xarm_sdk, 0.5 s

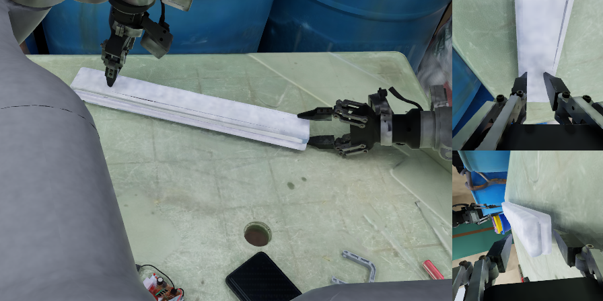R 563 -100 40, 28 90 -34, -10 -32 -94, 62. L 670 236 53, 6 17 -98, -95 30 -1, 24. Camera 0 197 700, 60 -18 -78, -11 -98 14
right.set_servo_cartesian([562.7, -100.0, 40.4, -109.8, -0.1, -17.6])
right.set_gripper_position(597)
left.set_servo_cartesian([669.6, 235.8, 52.6, -179.5, 10.6, -107.6])
left.set_gripper_position(230)

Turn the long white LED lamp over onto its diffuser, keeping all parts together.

right.set_servo_cartesian([552.2, -127.8, 56.5, -110.2, 0.1, -17.4])
left.set_servo_cartesian([665.8, 234.6, 67.3, -180.0, 9.9, -107.8])
left.set_gripper_position(281)
